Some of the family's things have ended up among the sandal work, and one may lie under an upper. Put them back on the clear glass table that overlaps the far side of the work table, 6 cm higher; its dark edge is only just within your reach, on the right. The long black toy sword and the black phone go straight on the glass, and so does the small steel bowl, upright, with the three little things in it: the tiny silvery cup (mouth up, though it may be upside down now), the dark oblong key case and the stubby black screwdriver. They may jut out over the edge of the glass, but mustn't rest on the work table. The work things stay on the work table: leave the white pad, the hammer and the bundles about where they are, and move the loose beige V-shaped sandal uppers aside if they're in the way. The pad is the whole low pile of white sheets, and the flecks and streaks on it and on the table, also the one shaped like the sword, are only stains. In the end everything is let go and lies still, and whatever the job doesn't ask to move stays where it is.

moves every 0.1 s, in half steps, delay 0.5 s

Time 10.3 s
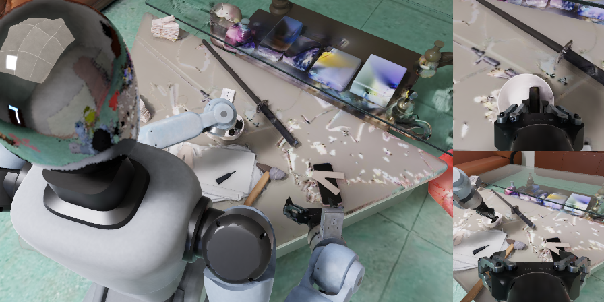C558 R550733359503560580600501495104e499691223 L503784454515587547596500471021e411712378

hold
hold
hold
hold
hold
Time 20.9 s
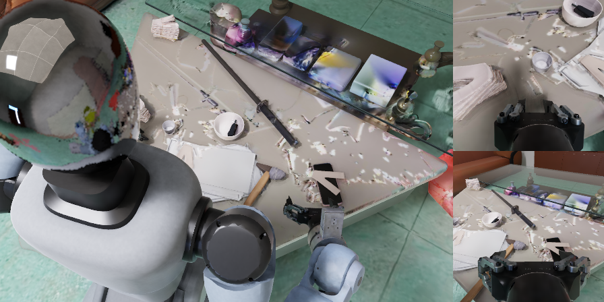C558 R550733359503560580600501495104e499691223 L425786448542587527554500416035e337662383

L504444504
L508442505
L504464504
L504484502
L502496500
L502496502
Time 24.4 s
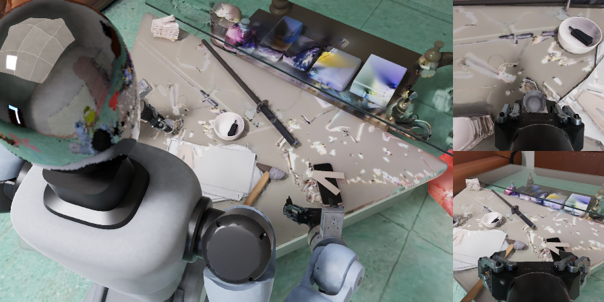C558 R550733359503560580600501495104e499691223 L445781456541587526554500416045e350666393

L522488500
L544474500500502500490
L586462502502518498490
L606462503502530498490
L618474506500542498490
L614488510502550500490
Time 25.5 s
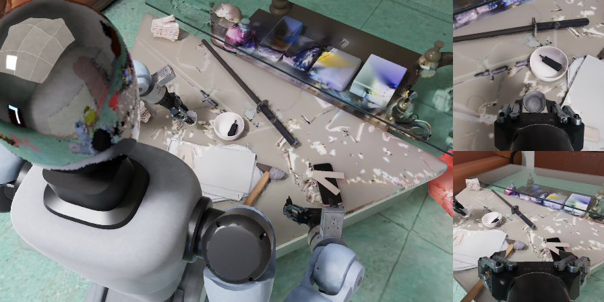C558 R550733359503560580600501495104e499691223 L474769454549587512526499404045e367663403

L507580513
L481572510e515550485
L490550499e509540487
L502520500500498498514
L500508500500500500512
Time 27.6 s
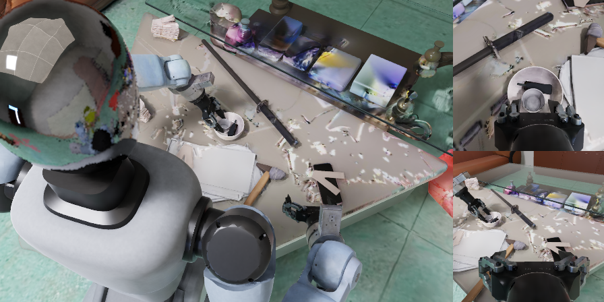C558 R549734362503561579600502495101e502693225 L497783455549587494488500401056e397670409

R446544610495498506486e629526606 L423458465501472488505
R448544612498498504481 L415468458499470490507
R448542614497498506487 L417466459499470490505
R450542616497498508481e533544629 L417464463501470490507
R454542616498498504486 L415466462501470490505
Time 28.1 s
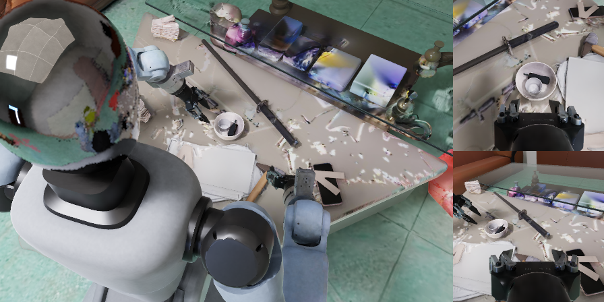C558 R538743389500561579600507494076e526704240 L482767455552585504503502400060e374662406

R454544614498500504481 L417466463501470490507
R450546614497500506487 L415468464501470492505
R457558607497500506485e494518614 L421468465501472492506
R461568601498500504491e499506606 L424470469501474490500
R476570572496500500494 L436474472501478492505
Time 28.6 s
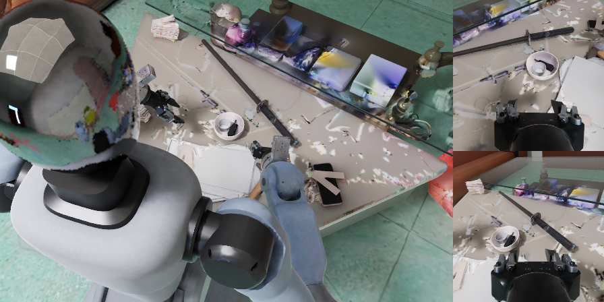C558 R524753418496563578599512495050e543714270 L458759450556580521532503405069e345659390

R480562550 L444480477501480494500
R492538523 L475488484500490496500
R497516506e511494511 L493498491
Re516492503 L504500496
hold
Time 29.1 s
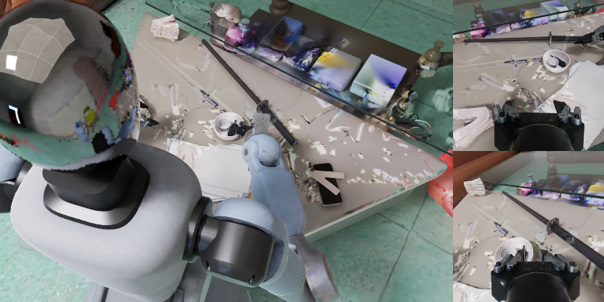C558 R513766444493563577599517495028e540720297 L436751443554576537556501417077e327653372

hold
hold
hold
R503520510
R504540522
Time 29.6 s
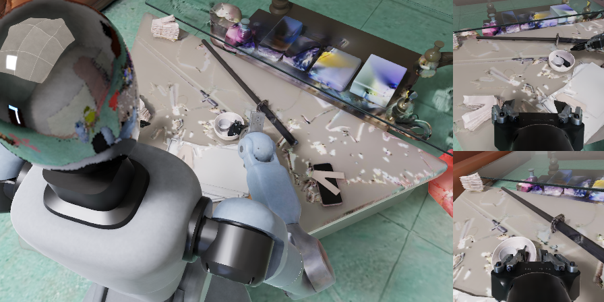C558 R511772449493564576599516495027e539720303 L431749441552574541561501421080e323649365

R502554526
R502556526e501494534
R502540518500500500484e508492527
R501526510500500500484
R502512504500500500477
R496504502500498500485
R500502500500500500494
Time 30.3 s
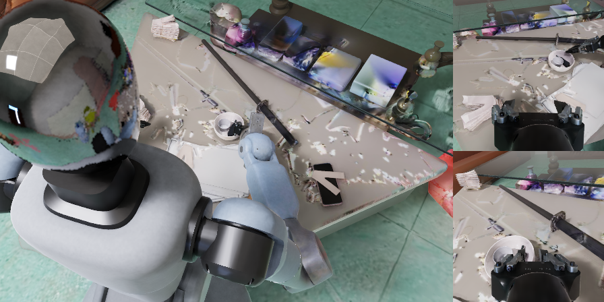C558 R512779453493564577598517495027e539720307 L431749441553574541561500421080e323649365

R500502500500500500494
R500502500500500500494
R500482500
R500462500
R500444502
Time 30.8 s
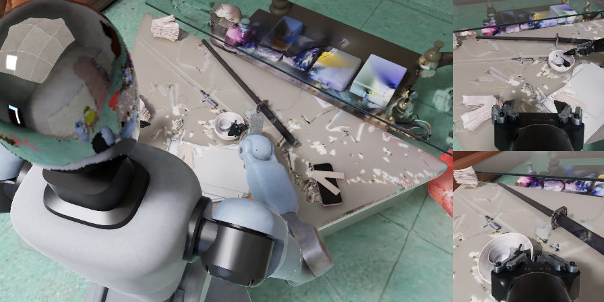C558 R512784455493564577599517495007e539719310 L431749441553574541561500421080e323649365

R497436506e524488502
R497458506e520488504
R495478508
R494492503
R496494502
R496492502
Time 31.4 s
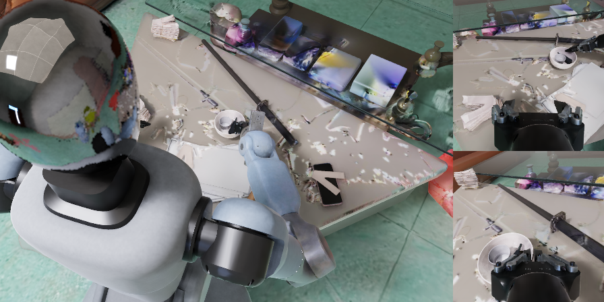C558 R512778455493565576599516495007e541719310 L431749441553574541561500421080e323649365

R496492504
R496494504
R498494502
R498494502
R498494504
R496494504
R496494504
R498494504
R498494504
R496494504
R496494504
R496494504
R496494504
R496494504
R498494504
R498494502
R498494502
R498496502
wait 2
R516474501
R532452503
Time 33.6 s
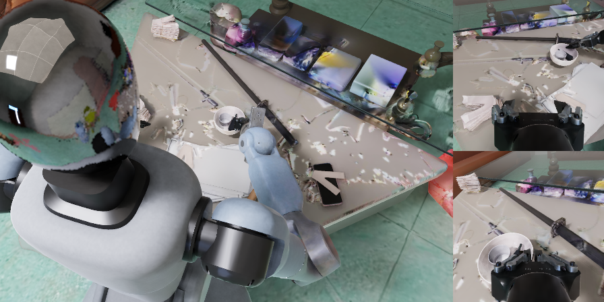C558 R512774455493564577599516495008e544717310 L431749441553574541561500421080e323649365

R568424508502504498493
R588412508502508498493e560460499
R616440508502516500493e558460497
R628472509502522498493
R634500504498528498493
R638504504498530500493
R640502504500530500493e524480504
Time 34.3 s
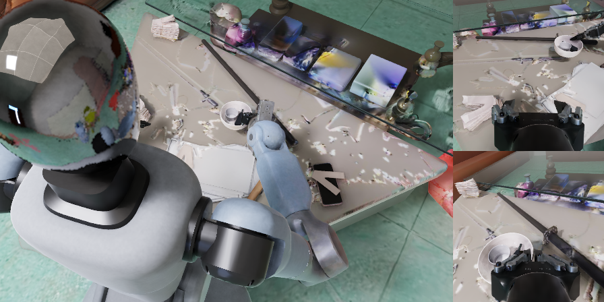C558 R520765455494564576598517494008e547715309 L431749441553574541561500421080e323649365

R642500504500530498493e527476508
R642500502498528498493
R636502504500528500493
R644500503500530498493
R642502502500530500493
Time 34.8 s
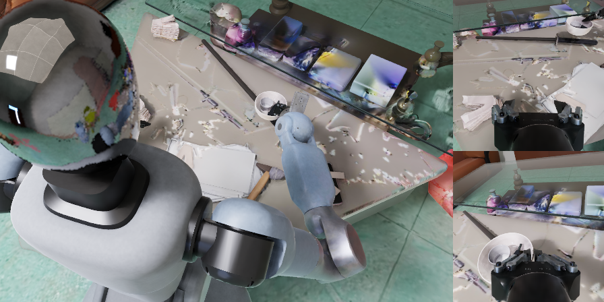C558 R551760457510564576595517473008e555710309 L431749441553574541561500421080e323649365

R638500504500530500493
R640500502500530500493
R638502502500530500493
R640502502500530500493
R638502502498530500493
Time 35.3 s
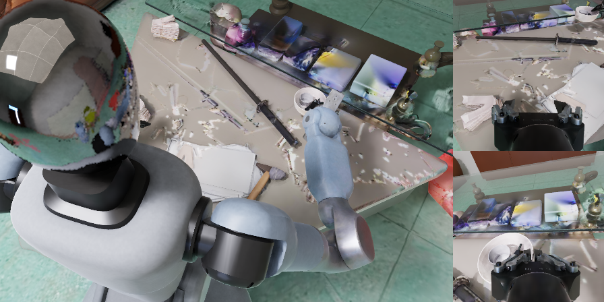C558 R585760459529564571585516451008e558705314 L431749441553574541561500421080e323649365

R639502500498530500493
R610522506500522500493
R584546509498514500493
R542560502496508502493
R525550490496506502493
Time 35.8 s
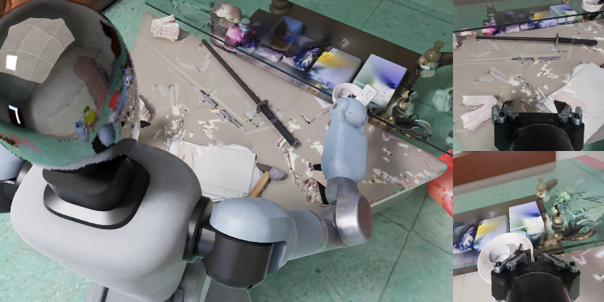C558 R619760460546564562570517431008e558700327 L431749441553574541561500421080e323649365

R513530487
R509512489
R507500495
R504498498
hold
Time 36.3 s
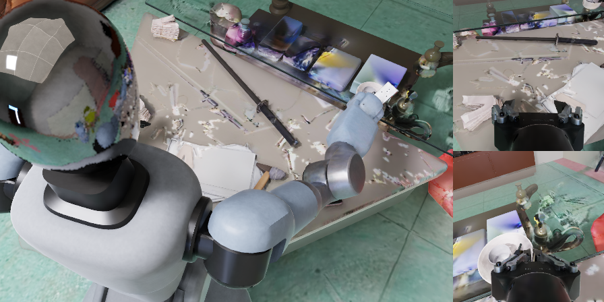C558 R638766464554563556561517422008e554689348 L431749441553574541561500421080e323649365

R504498498
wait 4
R502500498500500500519
R500500498500500500519
R500500498500500500516
R501506494500500500506
R501510492
R501510492
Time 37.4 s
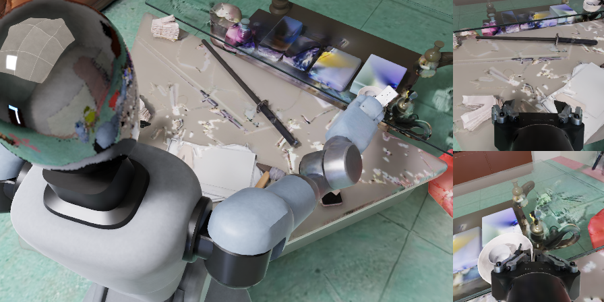C558 R639769463554564555560516422008e552686352 L431749441553574541561500421080e323649365

R501508494
R501508494
R497490490
R491472489
R478452478
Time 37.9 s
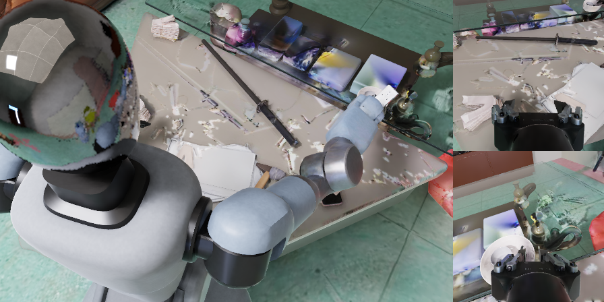C558 R639768464554563556560517422026e553687350 L431749441553574541561500421080e323649365

R460440470500500502500
R437462444495510508500
R418484429491520513500
R407514416486528519507
R409524412484534523507
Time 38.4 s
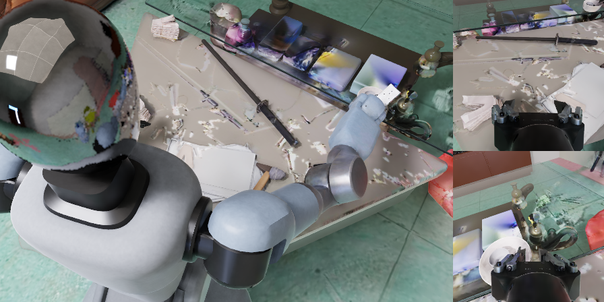C558 R639764461555564554559516421026e555691343 L431749441553574541561500421080e323649365

R408532410484536525509
R412534406484536523506
R412534402484536523508
R412536402482536525506
R416538406484532521507
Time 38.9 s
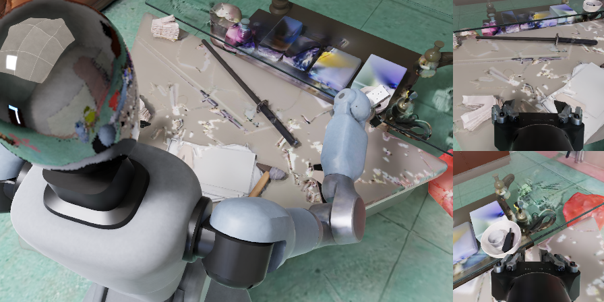C558 R623761443556574537541514410029e554704327 L431749441553574541561500421080e323649365

R420542409486528517500
R425554421492520517500
R438554434497514514500
R480528456496506504500
R489512485
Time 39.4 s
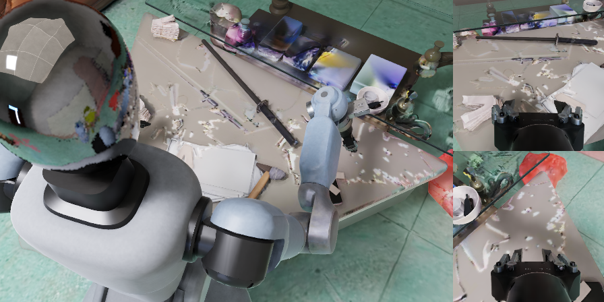C558 R602768419547588507508504400040e540714326 L431749441553574541561500421080e323649365

R501502494
R499502494
R499502494
R499502494
R501504494
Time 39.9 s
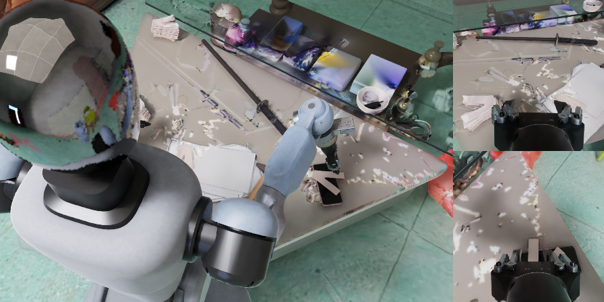C558 R589777405540592497496499400043e512722330 L431749441553574541561500421080e323649365

R500504496
R498504496
R498504496
R499504494
R499504494
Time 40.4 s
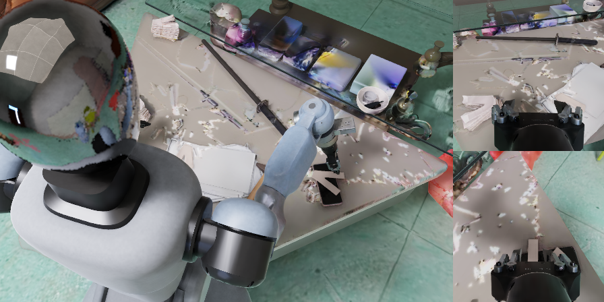C558 R589776405540592497496499400043e511722330 L431749441553574541561500421080e323649365

R499504494
R499504494
R499504494
R498504496
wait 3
R506516497
R515530493
R523542490e543504472
R525548490e553504469
R523542492
R512536497
R506520501500500500460e523498488
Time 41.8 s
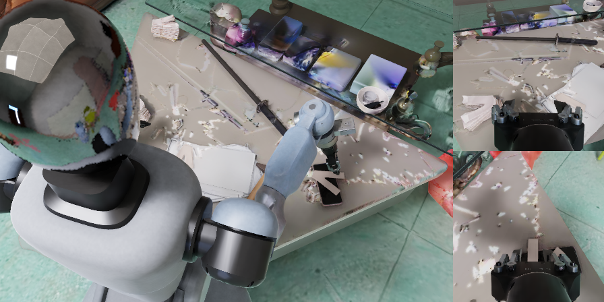C558 R590778405540592497496499400043e512722329 L431749441553574541561500421080e323649365

R506506501500500498460e519500490
R506498499498498498468
R500502498500500500477
R500502498500500500477
R500500498500500500477
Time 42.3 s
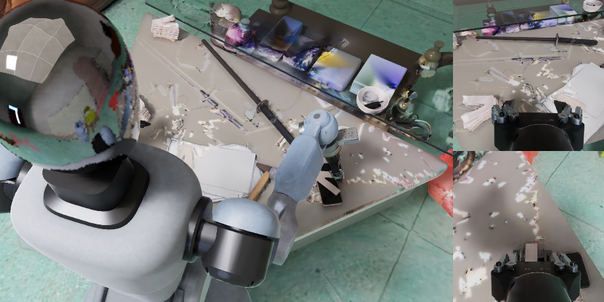C558 R594788404539592497495499400038e520722325 L431749441553574541561500421080e323649365

R500480498
R500460500
R502448504
R501446506e491498511
R502466504e493498507
R501486506
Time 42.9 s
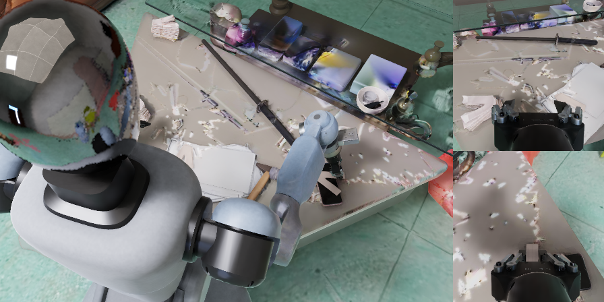C558 R594788403540592497496498400024e522722324 L431749441553574541561500421080e323649365

hold
hold
R512500519500486500490
R523500538500474500490
R539500558500460498490
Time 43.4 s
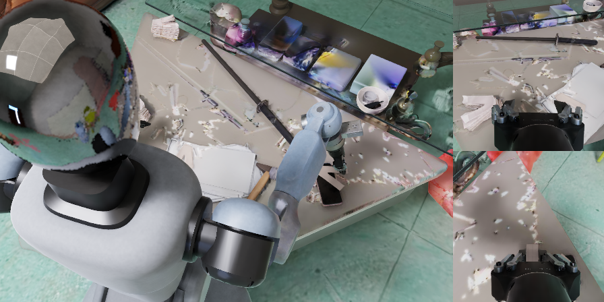C558 R595778403540592497496499400024e521722326 L431749441553574541561500421080e323649365

R544502572500450498490e595470490
R548502572498448500490e622454487
R554500569496446498490
R552502571498446498490
R559504563496446496490
R557520555494450495490
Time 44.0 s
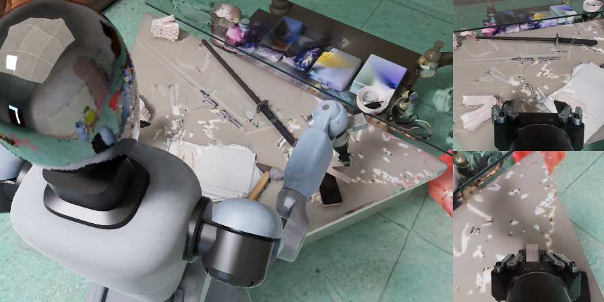C558 R599778413539592507518500402024e529718326 L431749441553574541561500421080e323649365

R558534549495454493490
R545548518495476493490
R531552493496498496490
R507538493498502500517
R503514494498500500517
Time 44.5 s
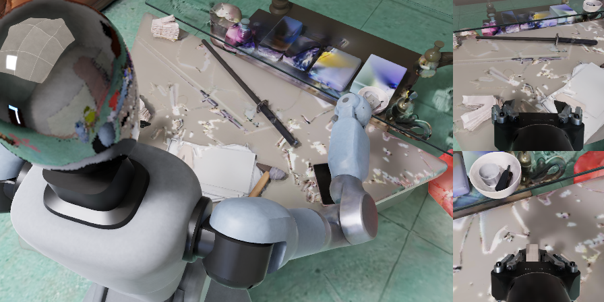C558 R609779434530592527563502422024e561698326 L431749441553574541561500421080e323649365

R504500496500500500515
R502500498500500500505
hold
hold
hold
